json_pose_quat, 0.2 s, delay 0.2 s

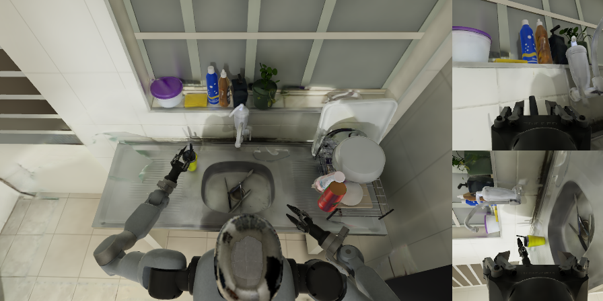R 303 -205 193, 69 70 -17, -12 -12 -99, 85. L 629 267 170, 84 -46 30, -45 -89 -11, 39. Camera -101 30 1287, 54 3 -84, 3 -100 -2
{"right": {"position": [0.303, -0.205, 0.193], "rotation": [0.595, -0.708, 0.291, -0.245], "gripper": 0.085}, "left": {"position": [0.629, 0.267, 0.170], "rotation": [0.156, 0.565, -0.179, 0.790], "gripper": 0.039}}

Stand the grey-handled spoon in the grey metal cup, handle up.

{"right": {"rotation": [0.595, -0.709, 0.290, -0.244], "gripper": 0.086}, "left": {"position": [0.612, 0.276, 0.175], "rotation": [0.156, 0.566, -0.180, 0.790], "gripper": 0.040}}
